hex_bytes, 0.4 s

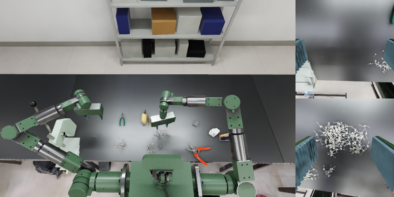R 72 1105 456, 0 100 0, 97 0 23, 61. L -372 1024 489, -1 100 0, 100 1 2, 86. Camera 1206, -2 85 52, 100 2 0

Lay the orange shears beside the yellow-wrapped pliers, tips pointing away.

3A5B5080C7F87F65E67AC800800800800800800001
